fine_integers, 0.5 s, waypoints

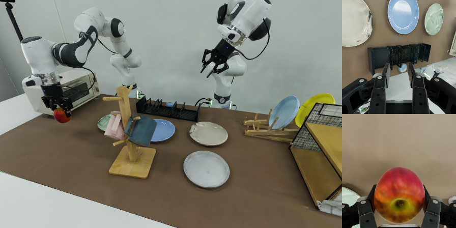R 679 -381 124, -1 0 -100, 4 -100 0, 64. L 408 272 309, 3 -54 -84, 4 -84 54, 34. Camera 1190 318 529, -83 -23 -51, -27 96 0
67937,-38066,12368,-31377,-660,139,6435,40789,27226,30947,25694,566,219,3421

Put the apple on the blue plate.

61462,-18523,11796,-31379,-618,-64,2377,40791,27237,30949,25683,555,201,3406
